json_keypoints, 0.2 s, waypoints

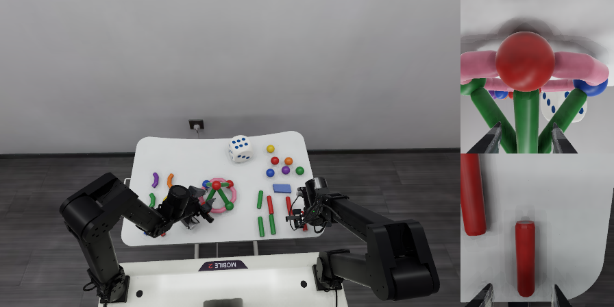R 179 -293 45, 15 0 -99, -1 -100 0, 41. L 281 37 65, 55 -59 -59, 74 67 1, 34. Camera -101 -23 925, 54 -2 -84, -5 -100 -1
{"right": {"points": [160.6, -292.0, 164.0, 178.9, -262.1, 45.3, 178.5, -323.0, 45.5]}, "left": {"points": [214.9, 108.2, 136.0, 300.8, 55.1, 65.9, 260.5, 18.7, 65.1]}}

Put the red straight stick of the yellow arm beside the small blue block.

{"right": {"points": [138.9, -293.2, 218.9, 154.3, -243.0, 99.6, 153.7, -344.8, 100.1]}, "left": {"points": [200.6, 125.9, 146.0, 284.9, 73.7, 73.0, 243.7, 36.9, 72.6]}}
